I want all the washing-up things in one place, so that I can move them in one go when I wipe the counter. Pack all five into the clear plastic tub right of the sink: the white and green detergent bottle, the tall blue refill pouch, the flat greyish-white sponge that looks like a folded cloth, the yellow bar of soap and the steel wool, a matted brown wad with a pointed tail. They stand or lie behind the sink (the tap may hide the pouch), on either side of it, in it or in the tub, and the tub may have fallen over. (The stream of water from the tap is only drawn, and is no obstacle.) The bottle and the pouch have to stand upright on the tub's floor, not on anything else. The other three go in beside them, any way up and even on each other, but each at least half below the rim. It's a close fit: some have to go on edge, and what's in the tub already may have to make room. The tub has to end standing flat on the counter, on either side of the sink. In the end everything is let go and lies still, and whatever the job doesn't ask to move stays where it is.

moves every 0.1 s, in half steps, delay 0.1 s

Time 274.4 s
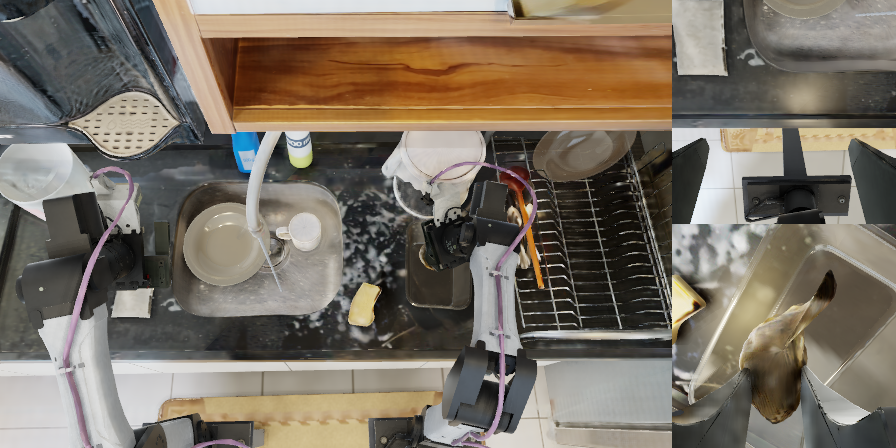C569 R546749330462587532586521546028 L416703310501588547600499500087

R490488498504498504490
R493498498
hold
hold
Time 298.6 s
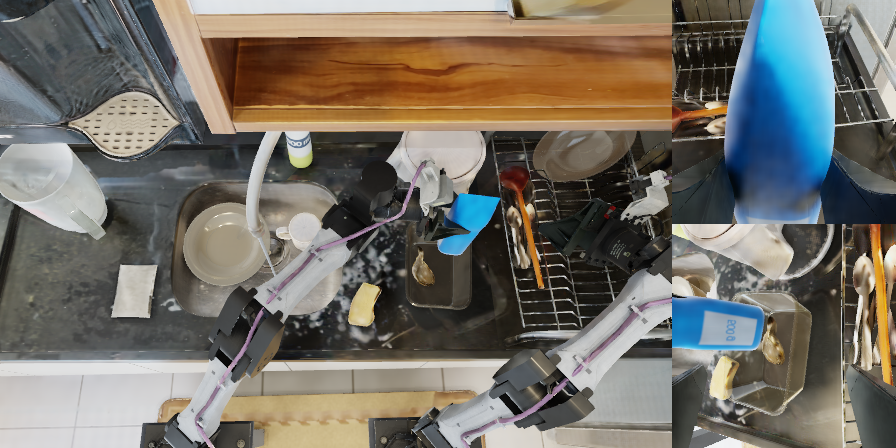C569 R594708330462553575584554504087 L559714338600502492492500400045

L501602504
L503610506497498506490
L506610506496498507490
L507598507497498506490
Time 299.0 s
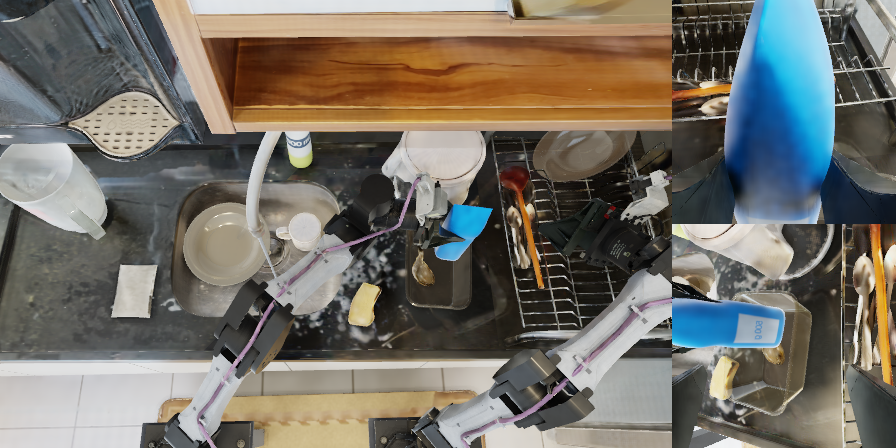C569 R594708330462553575584554504087 L559728338600501491491501400045

L504574507
L503560506
L503550506
L504548504
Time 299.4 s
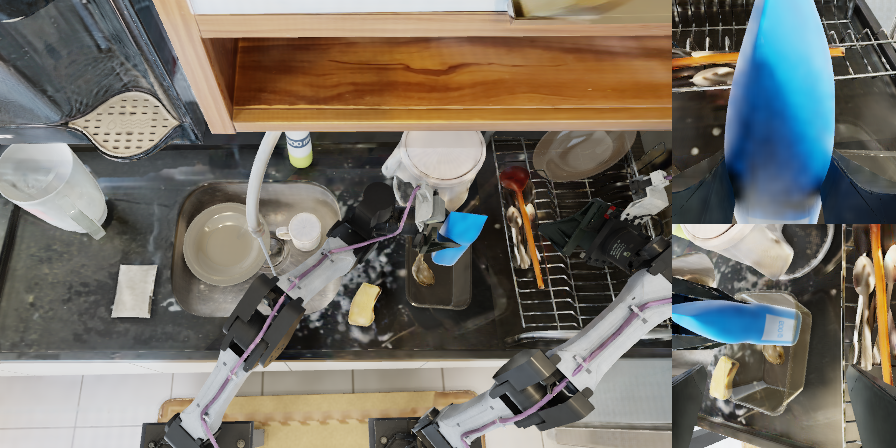C569 R594708330462553575584554504087 L560738340600502491491500400045

L503548503
L501536501
L501530501
L500528500
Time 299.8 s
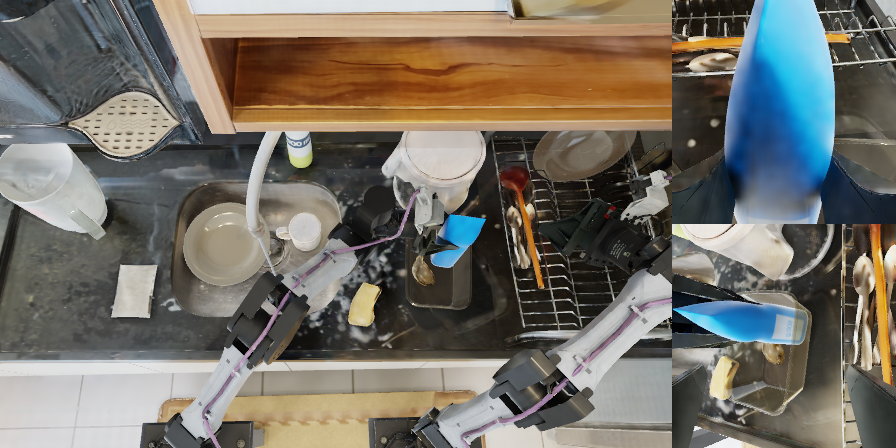C569 R594708330462553575584554504087 L560743340600503491491500400045

L500532500
L500538500
L499542499
L499536499
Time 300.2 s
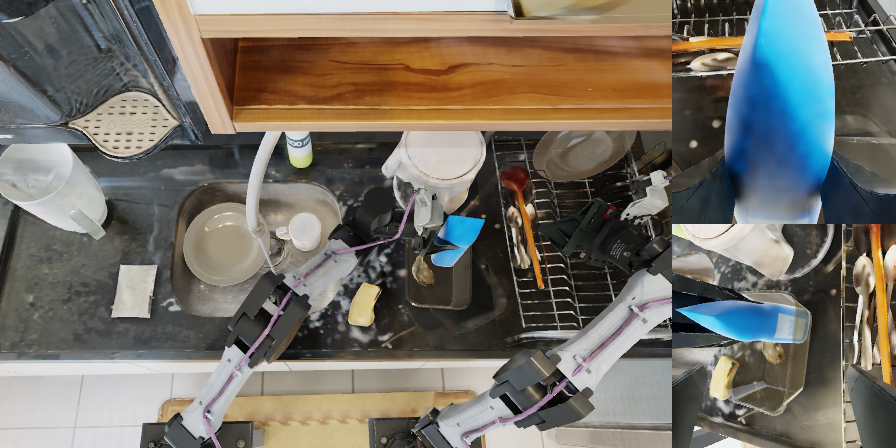C569 R594708330462553575584554504087 L561744340600502491491501400045

L499530499
L499524499
L499520499
L499520499
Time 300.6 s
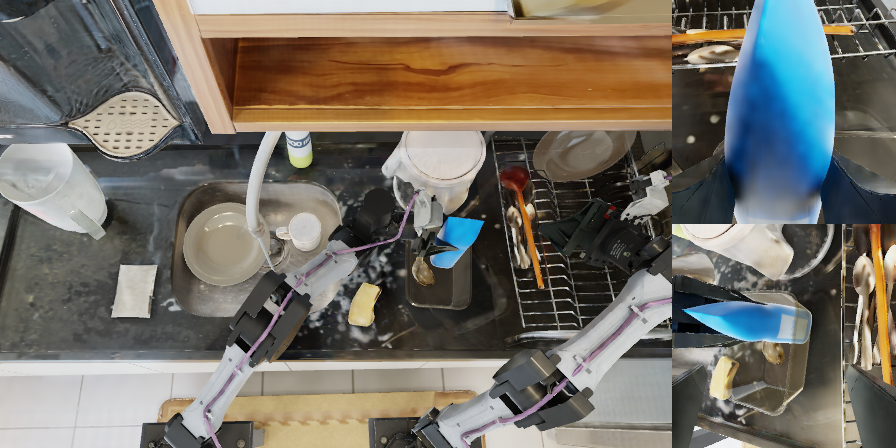C569 R594708330462553575584554504087 L561745340600502491491500400045

L499520499
L499518499
L500514497
L500514497
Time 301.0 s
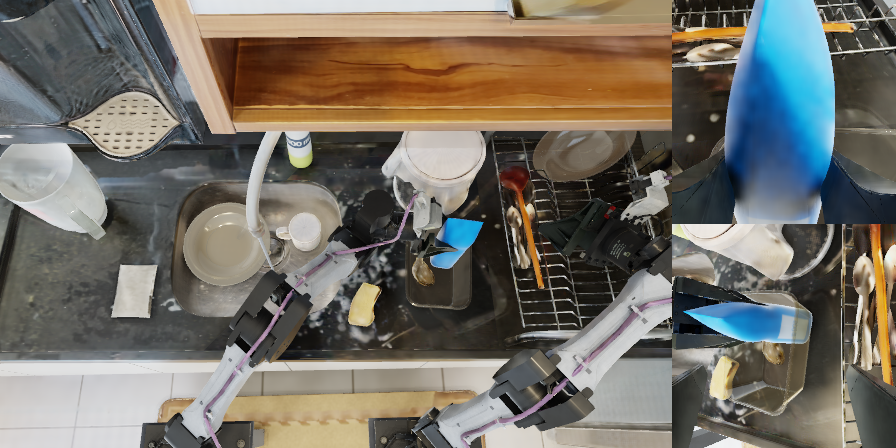C569 R594708330462553575584554504087 L561746340600502491491501400045

L500514497
L499514499
L500512500
L500512500
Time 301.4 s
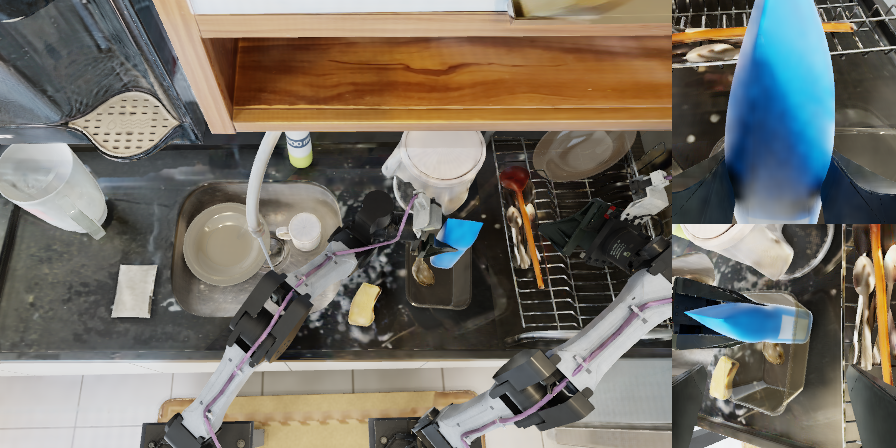C569 R594708330462553575584554504087 L561746340600502492492502400045

L500512500
L499512499
L499512499
L499510499
L499510499
L499510499
L499510499
L499510499
L499506499
L499502499
L499502499497502500535
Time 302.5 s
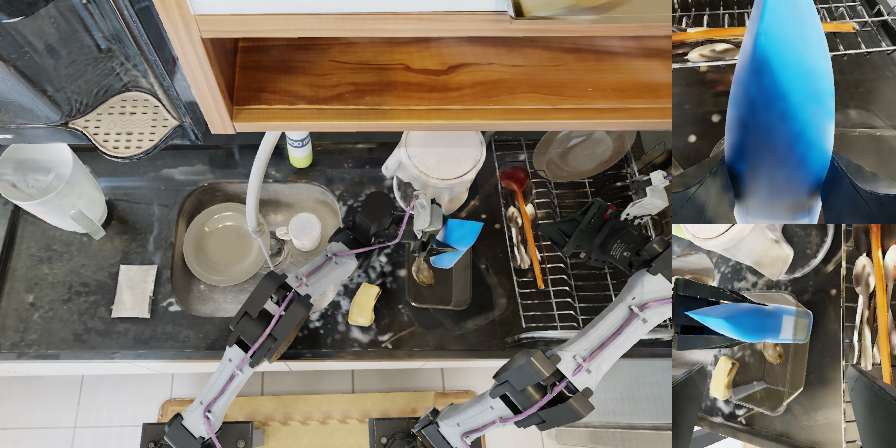C569 R594708330462553575584554504087 L561746340600502492492502400045

L499500499497502500535
L499502499497502500529
L501488501
L503486503
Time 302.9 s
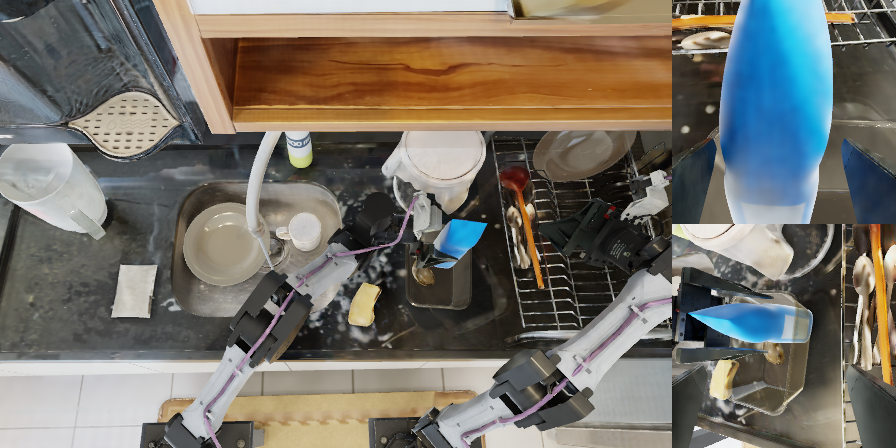C569 R594708330462553575584554504087 L560748340600504492492500400078

L503486503
L501486504
R513482479507506502500 L479484504
R528466460515512505500 L456482506
R539450443523516506500 L436486506
R519452454520512506500 L442472506
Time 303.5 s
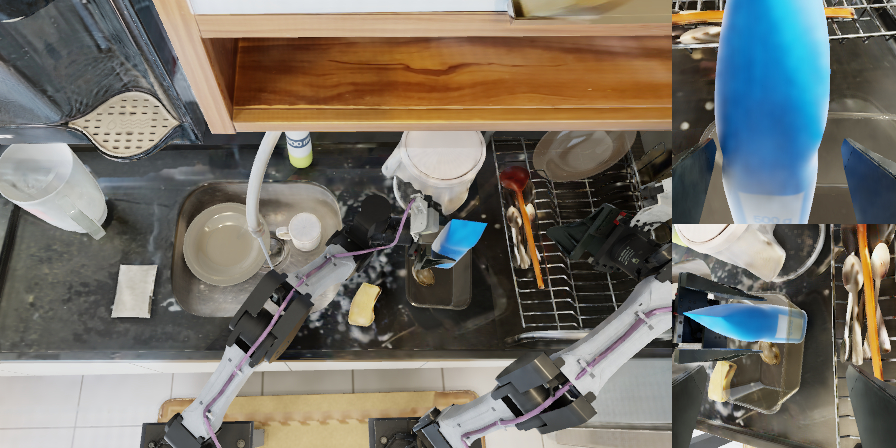C569 R599707326465551578583555501087 L558751339600503492492500400078

R508444453523508503500 L438452507503496497500
R510440449527510502500 L433450503504494496500
R518434438531512501500 L426448501507492496500
R511446454525510501500 L442448506507494496500
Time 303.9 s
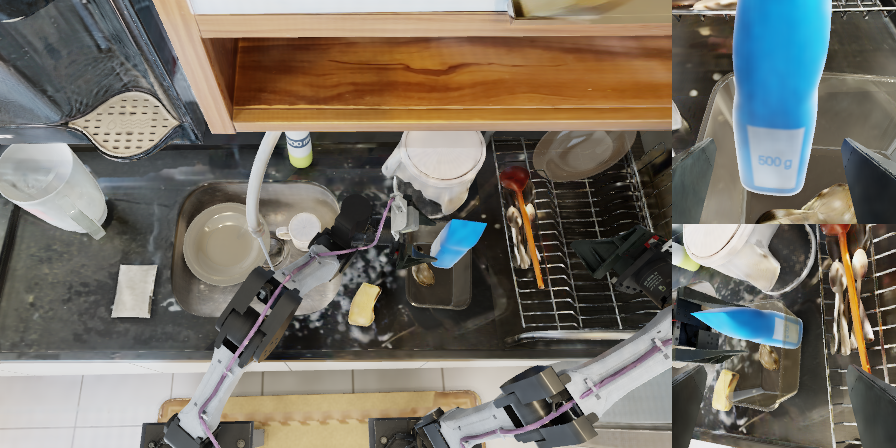C569 R605700318472543586583556499087 L548751341600504496496498400078

R507444455526508498500 L439448506509486495500
R508442451527508496500 L435448501509480495500
R517436440530512494500 L425450503507474496500
R509444455526508492500 L442450512507476496500
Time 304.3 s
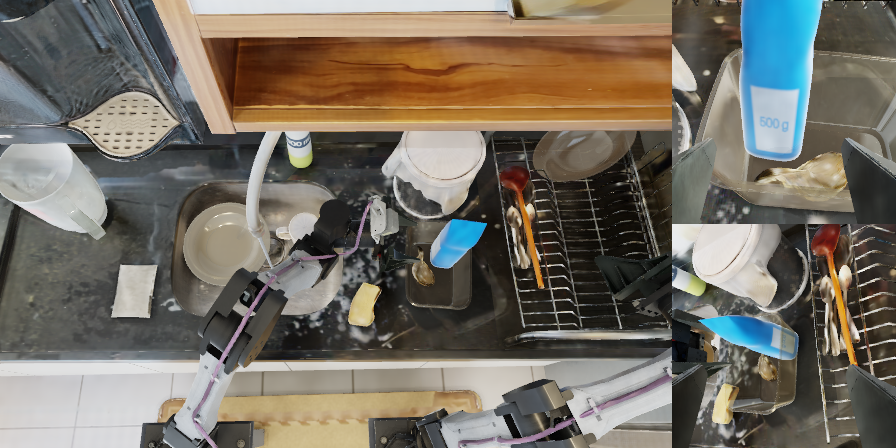C569 R609695311478535591583556498087 L540750340600504501501498400078

R491456479519502493500 L435456518504470496500
R480468494514496495500 L423466518503466497500
R479474498510496496500 L422472517499466499500
R482480498507496496500 L417472527499464499500
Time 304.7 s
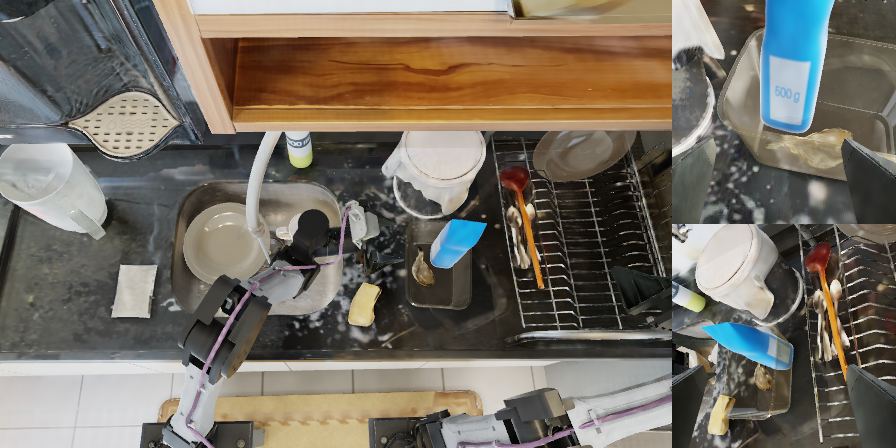C569 R613690305484528595584554498087 L530748340599505514514499401078

R483482500506498497500 L416476531499462499500
R483482500506498497500 L419478531499464501500
R486484500 L417480538499464501509
R490490498 L417480544500466503509
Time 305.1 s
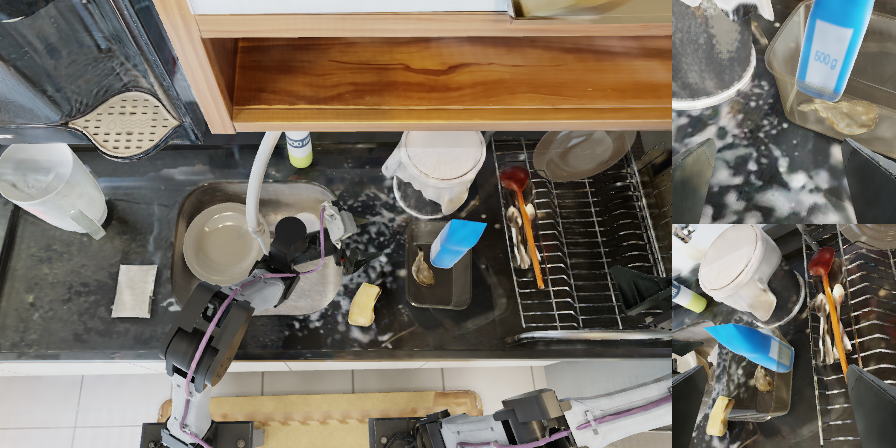C569 R611688305483526595585552501087 L516750344594508533533496406080

L413486548498466504505
R501506501 L413488553500468506500
R501506501 L414482558503470506500
R503504500 L418480559506472506500
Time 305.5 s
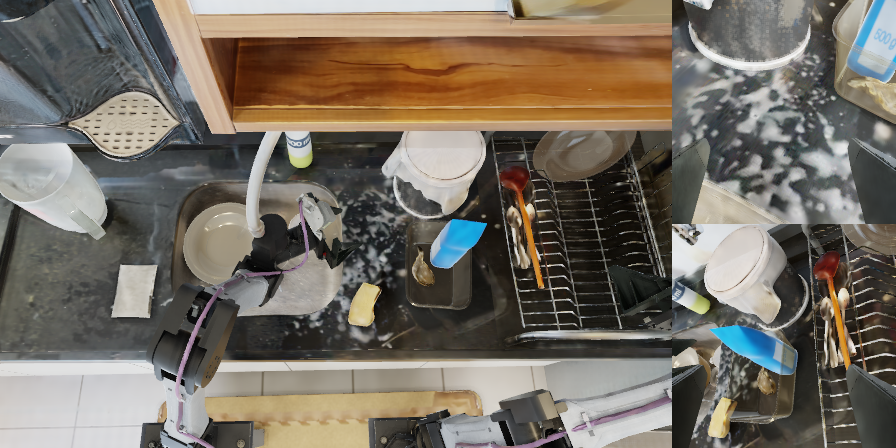C569 R610687305483525595585552502087 L503753351587513547549493413086

L444476540507480504500
L447470546508482503500
L444468554508482506500
L431466569510480507500
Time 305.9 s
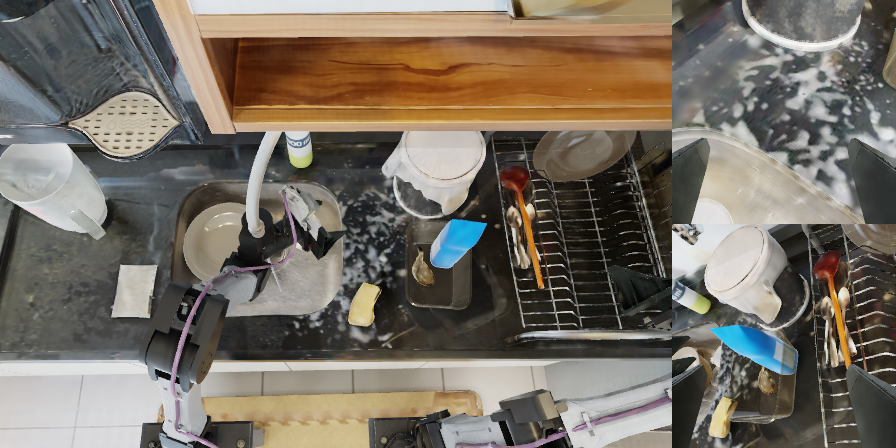C569 R610687305483525595585552502087 L493755357581517556558492419086

L448458558513484505500
L452456563514486503500
L449466565510486504500
L439468575508484506500
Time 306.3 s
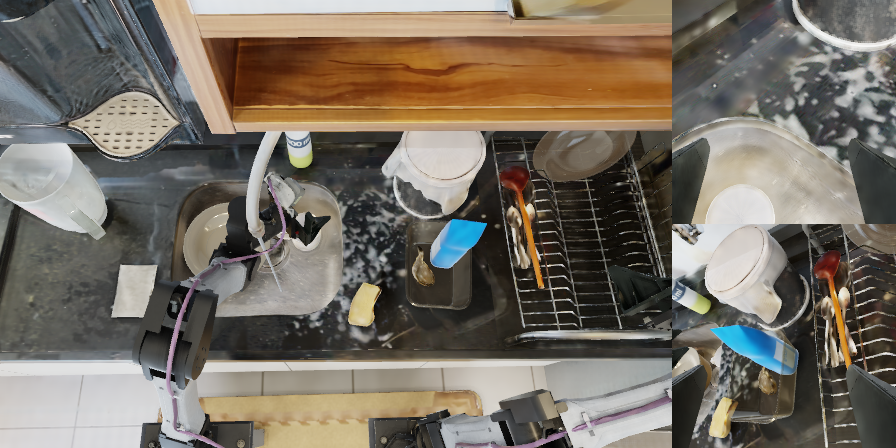C569 R610687305483525595585552502087 L485753365575519563565494424086

L451480558507488507500
L456484558506488506500
L456480567506488506500
L450474575507486504500
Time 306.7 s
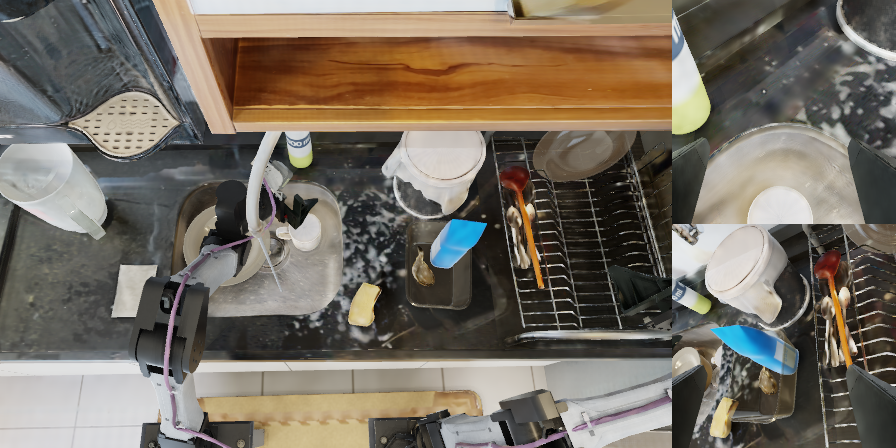C569 R610688305483525595585553502087 L478751372571520568570496428086

L456476561506488503500
L462476553506490503500
L471480547504492504500
L469480546506492503500
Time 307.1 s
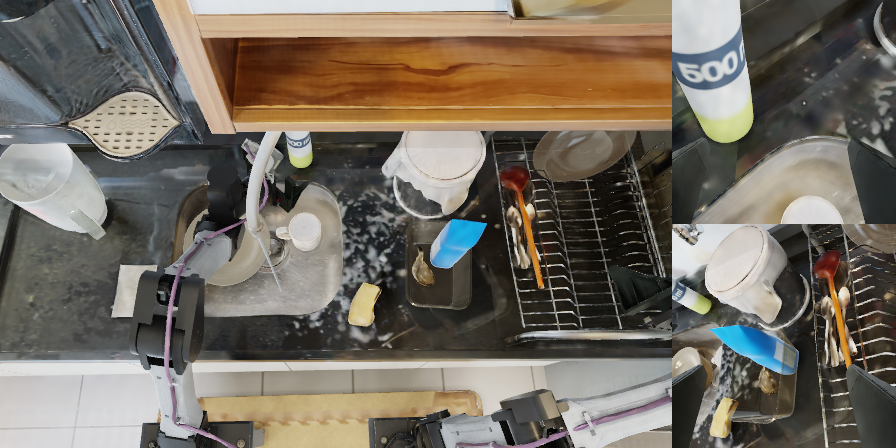C569 R610688305483525595585553502087 L472748382566521572574497433086

L471480542506492503500
L474482536504494502500
L477484531504494502500
L478486529504494502500
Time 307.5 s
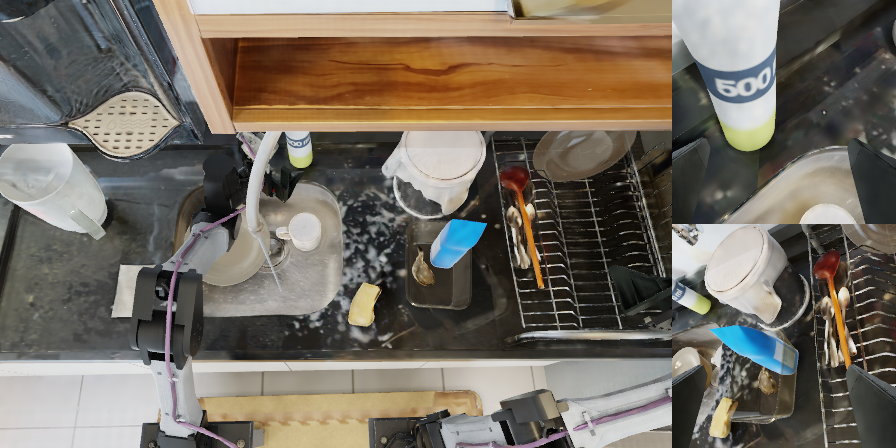C569 R610688305483525595585553502087 L469747387564520574576498435086

L480488528503494503500
L480488528503494503500
L478486529504496502500
L481486524504496502500
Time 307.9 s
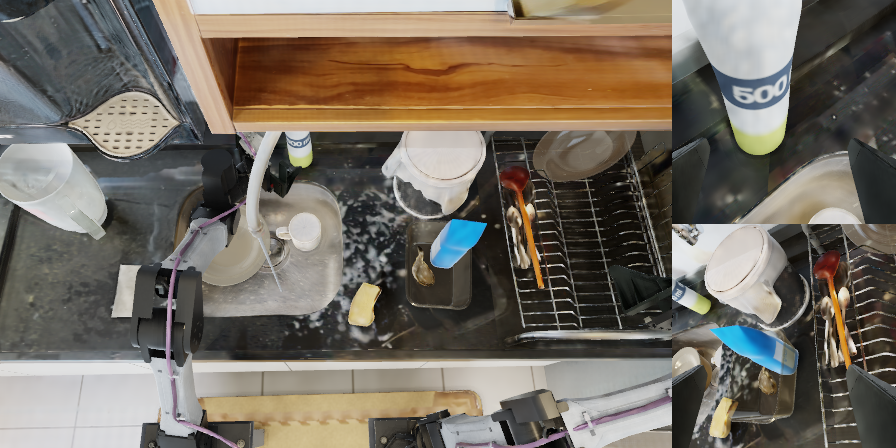C569 R610688305483525595585553502087 L468746389563521575577498436086

L484490518
L487490512
L490490513
L490490513
L490490513
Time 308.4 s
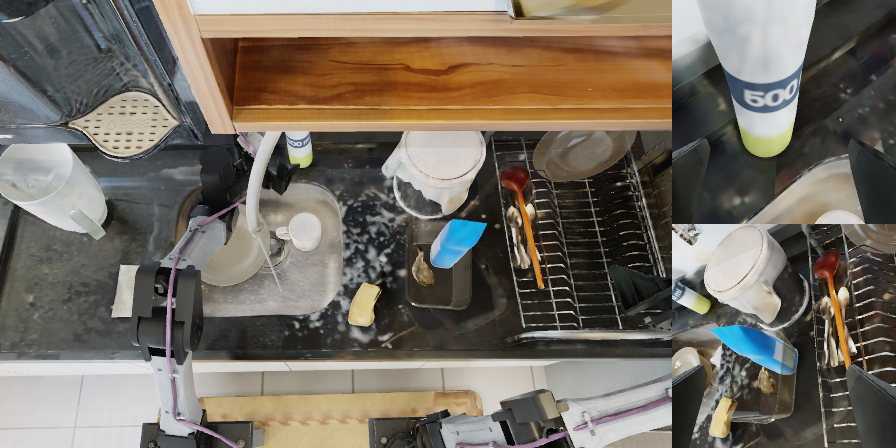C569 R610688305483525595585553501087 L467746390563520575577498436086

L490492510
L491496505
L496500504
hold
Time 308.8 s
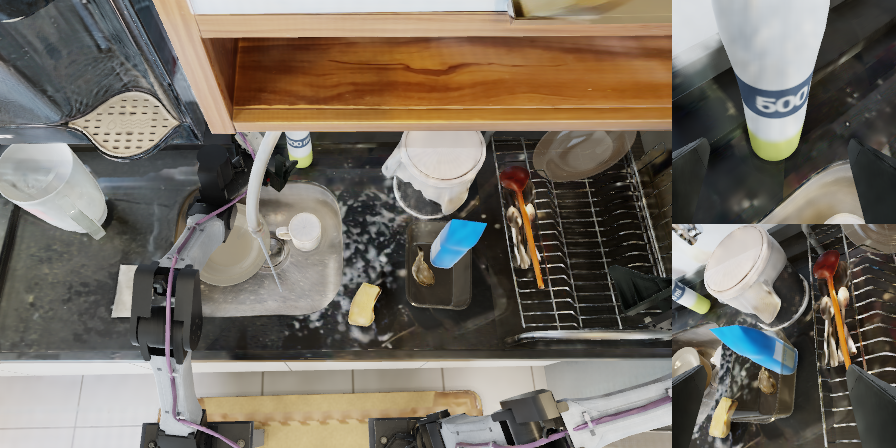C569 R610688305483525595585553501087 L466744391562520576578499437086

hold
hold
hold
L514506520
L526510542
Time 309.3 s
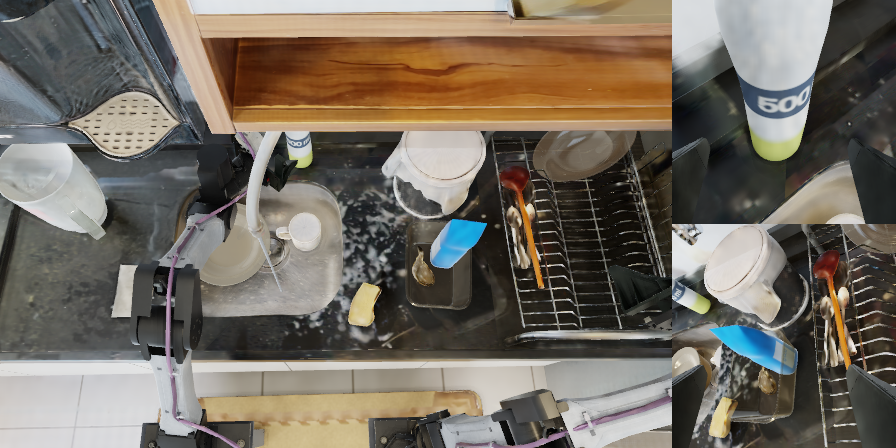C569 R610688305483525595585553501087 L466744392562520576578500437086

L523512536
L528514532
L535508528
L539504529
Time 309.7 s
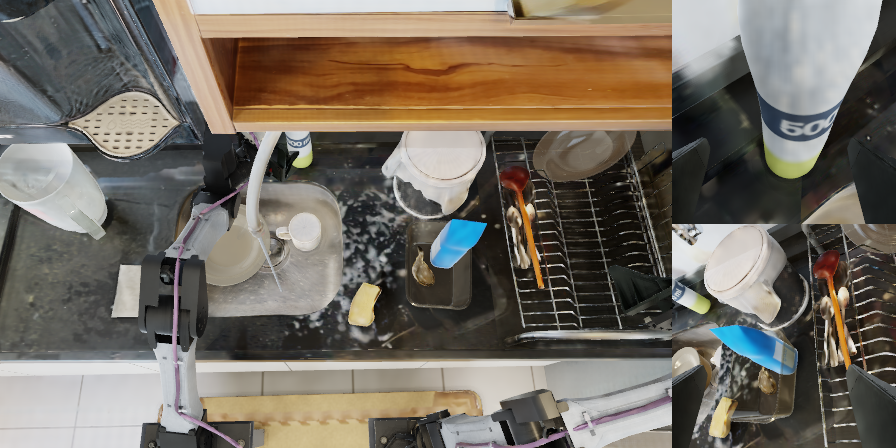C569 R610688305483525595585553501087 L467747399560520577579500438086

L534506521
L529506516
L528504512
L528502512
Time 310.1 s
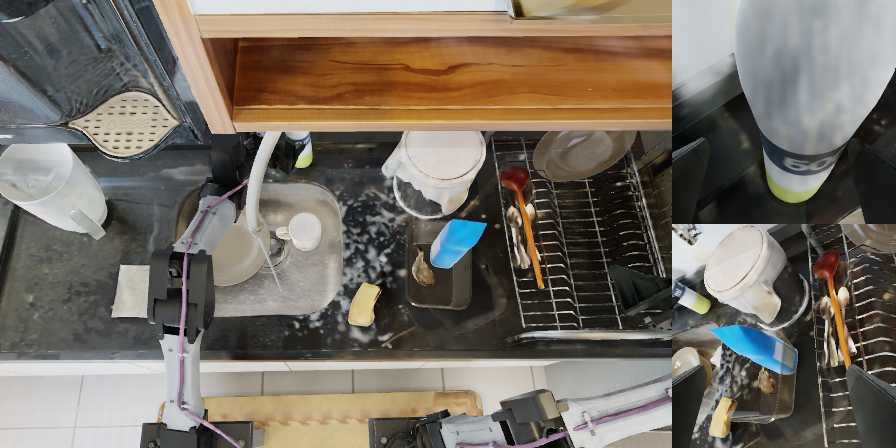C569 R610688305483525595585553501087 L470748404561520577579500438086

L528504509
L527504508
L524506508
L525506509
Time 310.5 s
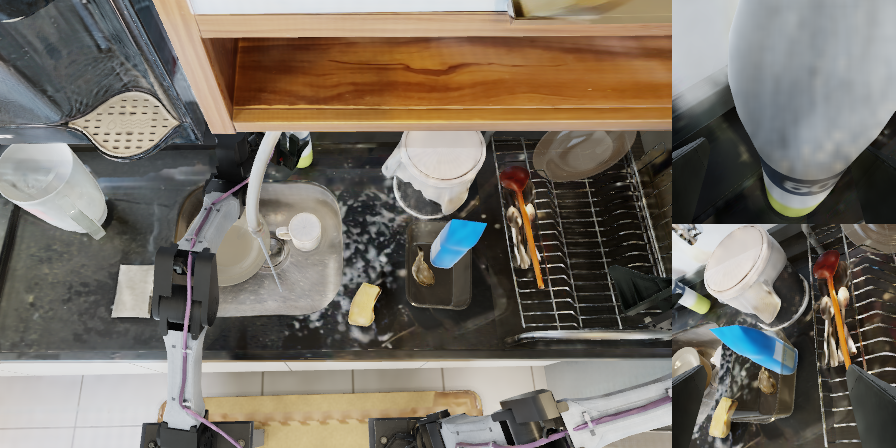C569 R610688305483525595585553501087 L472748406561520577578501438086

L521504505
L518504499
L516502496
L516502496
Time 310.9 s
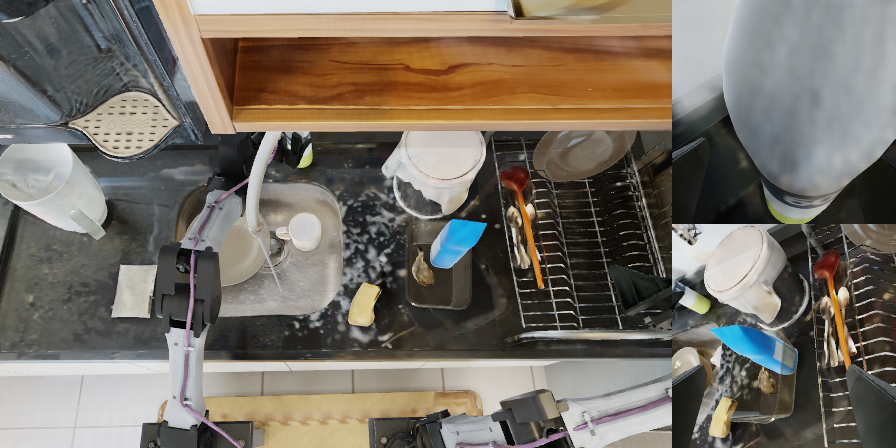C569 R610688305483525595585553501087 L473748407561520577578501438086

L516502496499502499460
L516502496499502499460
L511502497499500499460
L504504499499500499460
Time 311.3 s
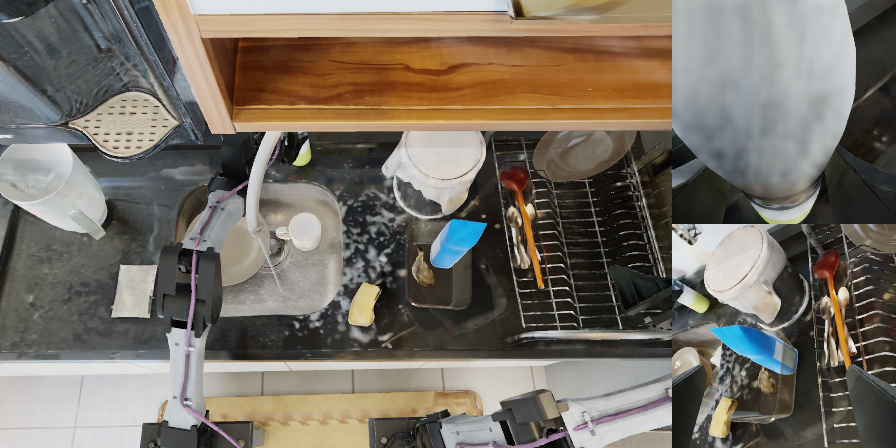C569 R610688305483525595585553501087 L474748407561520577578501438054

L504502499499500499460
L504502499499500499460
L504502499
L504502499
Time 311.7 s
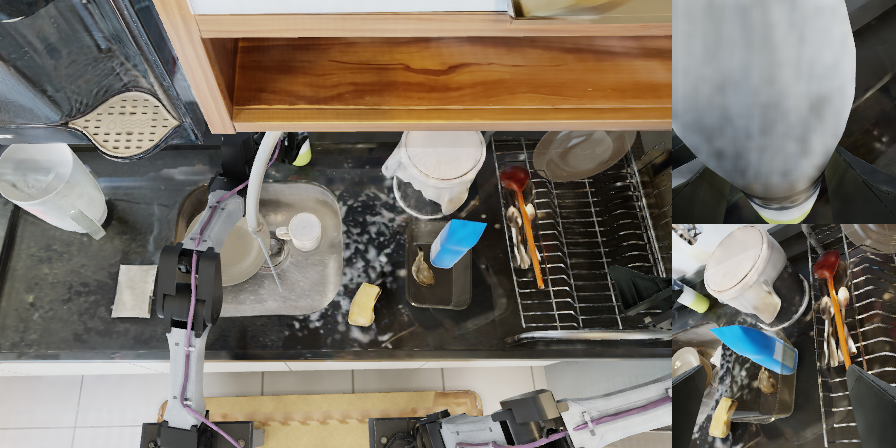C569 R610688305483525595585553501087 L474748407561520577578501438054

L504502499
L504502499
L504502499
L503504497
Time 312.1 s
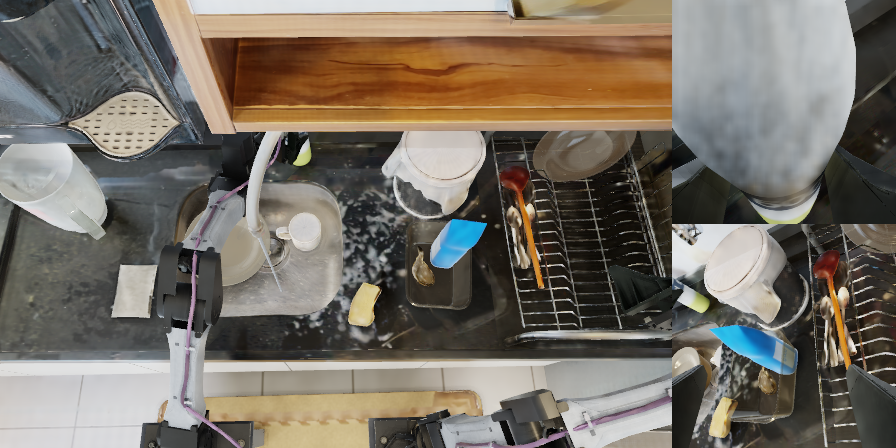C569 R610688305483525595585553501087 L474748407560520577579501438054

hold
L501504499
L501504499
L501502499
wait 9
L501468499
L501434499
L503416477496506496490
L504398455497508489490
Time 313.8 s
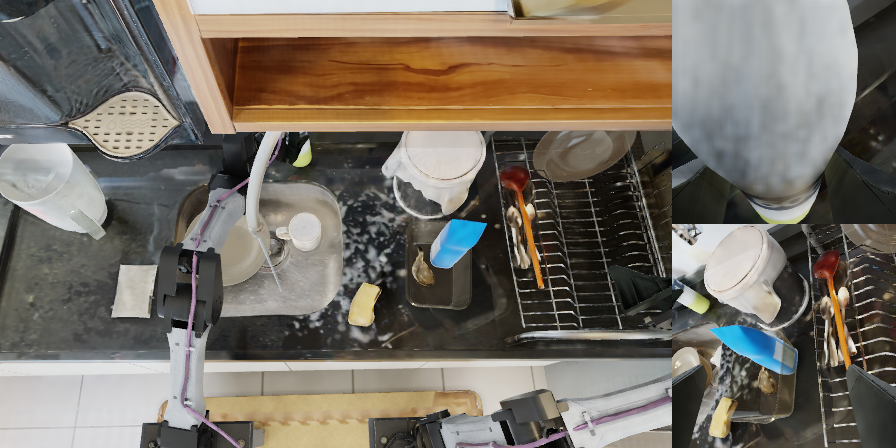C569 R610688305483525595585553501087 L475748407560523576579499438054

L504402429495512483490
L502408410493514479490
L502412404493516479490
L495426408495514483490
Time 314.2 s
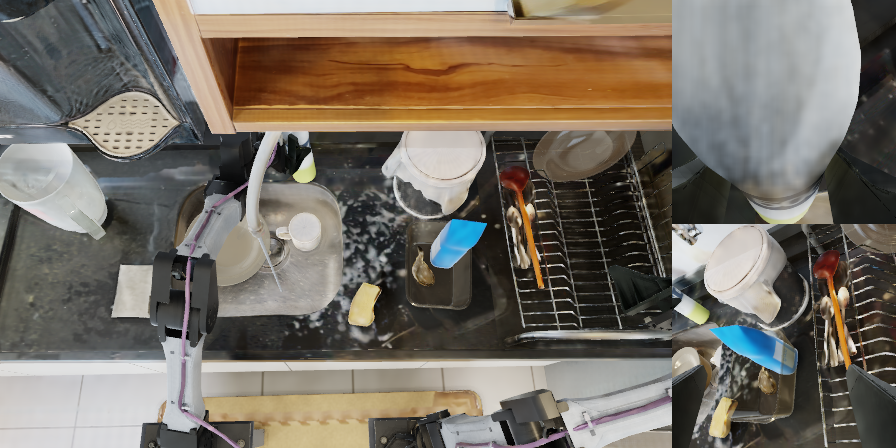C569 R610688305483525595585553501087 L477748397566528570575485436054

L488440412495510486490
L483452416495508489490
L484438446503506492490
L481430454509504495490
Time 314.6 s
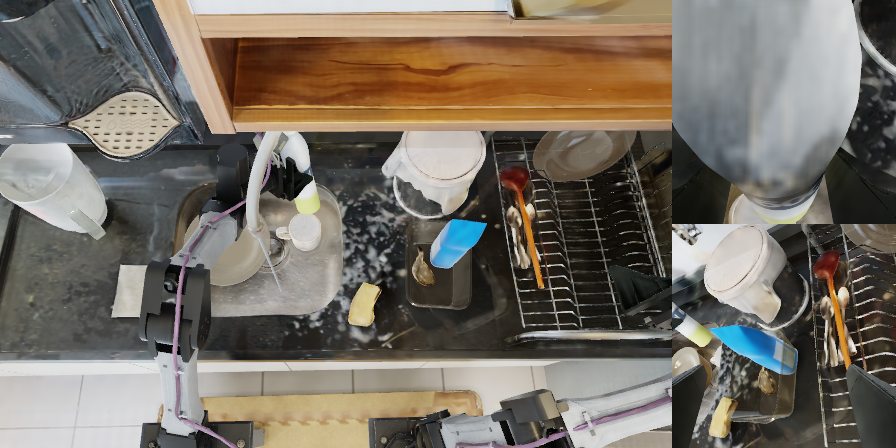C569 R610688305483525595585553501087 L478754383570533563571472435054

L477430450509504497490
L473442437504504499490
L477434458510502499490
L478446457510502502490
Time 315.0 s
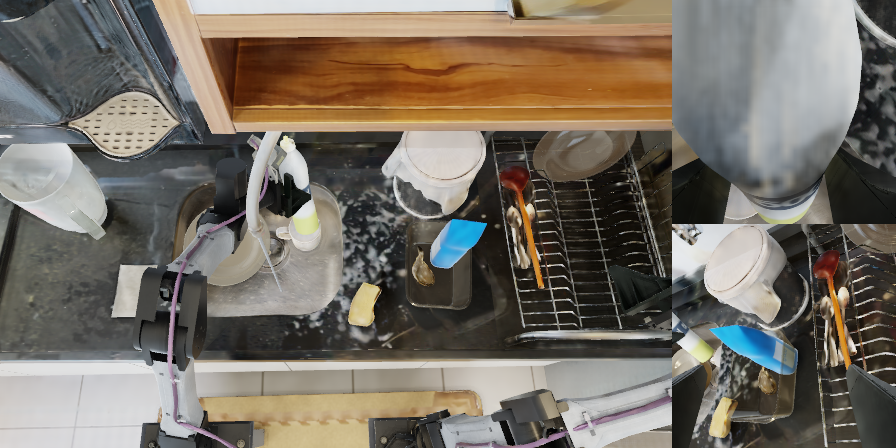C569 R610688305483525595585553501087 L477758373572539558570465437054

L477456450508502506490
L477466439505502509490
L480454461513502507490
L482456464517500512490
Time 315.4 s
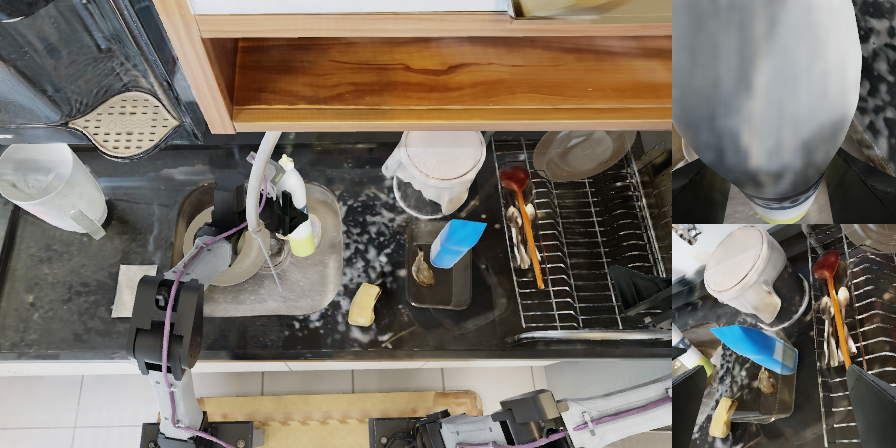C569 R610688305483525595585553501087 L475765362571546553570460441054

L483462456517500517490
L484472443514500523490
L493472438518502530490
L498470438525502537490
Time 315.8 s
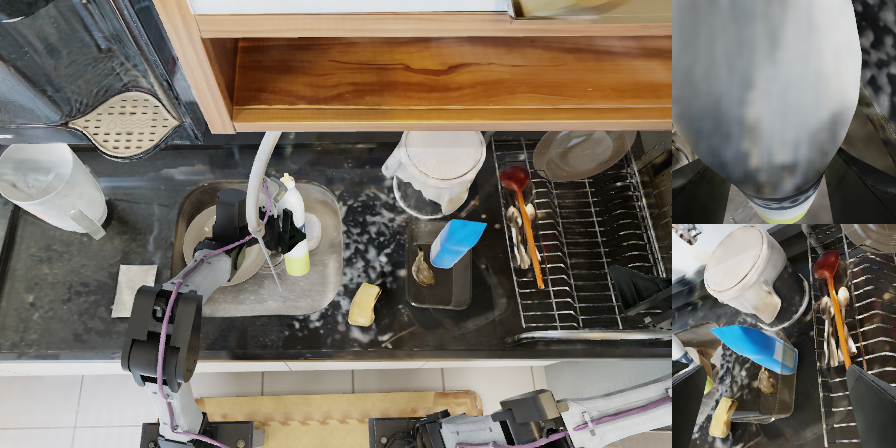C569 R610688305483525595585553501087 L474770352567555550573463443054

L497460456526502533490
L502442470536502535490
L505432476543500539490
L519410479550498541490
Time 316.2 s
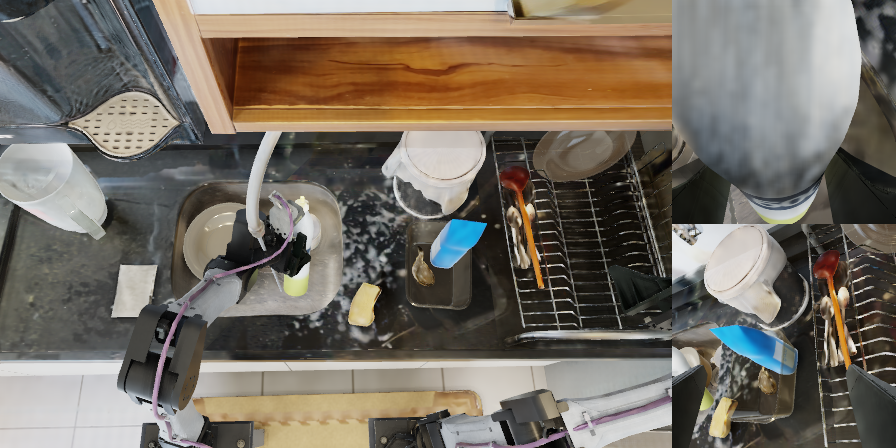C569 R610688305483525595585553501087 L476772341558564550577477440054

L546380484559500538490
L500500500500500500490
L500500500500500500490
L469524513489492494490
